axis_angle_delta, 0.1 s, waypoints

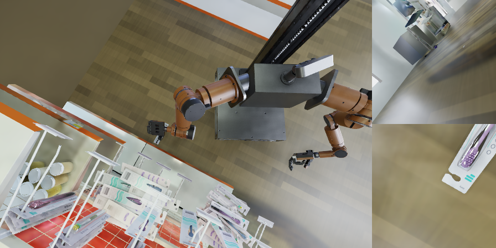R 201 -800 -49, -21 11 -97, 62 79 -4, 74, tips -94 -69 153, -120 -145 154, -96 -165 152, -37 -90 44, -19 -109 35. L 515 499 62, 89 28 -37, 26 -96 -9, 85, tips -95 67 155, -128 156 153, -104 176 151, -37 91 42, -19 109 35. Base. Head 24 29. Camera 440 -509 1605, -18 -1 -98, -3 100 0

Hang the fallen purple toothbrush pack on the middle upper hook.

right position: 0.0 0.0 0.1; rotation: -0.13 -0.27 0.95 0.2; gripper: 7.4; thumb: -0.1 0.0 0.0; index: 0.0 0.0 0.0; middle: 0.0 0.0 0.0; ring: -0.1 0.0 -0.1; little: 0.0 0.0 -0.1
left position: 0.0 0.0 0.0; gripper: 8.5; thumb: 0.1 0.0 0.0; index: 0.0 0.0 0.0; middle: 0.0 0.0 0.0; ring: 0.0 0.0 0.0; little: 0.0 0.0 0.0
base: 0.1 0.8 0.5
head: -0.4 -0.3
